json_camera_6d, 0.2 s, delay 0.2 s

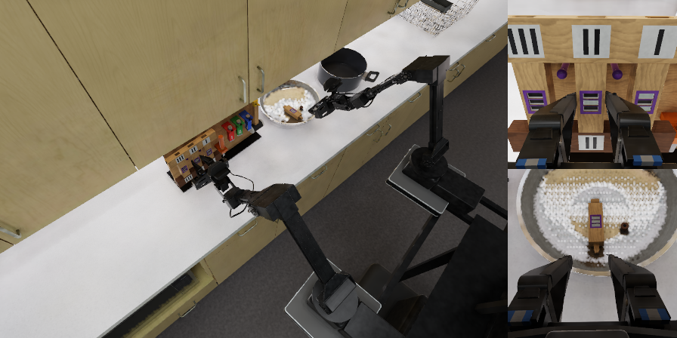R 268 -273 1327, -52 -12 85, 72 -59 36, 40. L -217 -35 1119, -66 -60 45, 75 -57 34, 30. Camera 1132, 0 -52 -86
{"right": {"position": [0.268, -0.273, 1.327], "rotation": [-0.461, -0.796, -0.393, 0.719, -0.595, 0.361], "gripper": 0.040}, "left": {"position": [-0.217, -0.035, 1.119], "rotation": [-0.050, -0.564, -0.824, 0.750, -0.566, 0.342], "gripper": 0.030}}

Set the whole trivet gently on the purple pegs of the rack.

{"right": {"position": [0.268, -0.273, 1.328], "rotation": [-0.461, -0.796, -0.392, 0.719, -0.594, 0.361], "gripper": 0.041}, "left": {"position": [-0.226, -0.042, 1.126], "rotation": [-0.052, -0.568, -0.821, 0.749, -0.566, 0.344], "gripper": 0.016}}
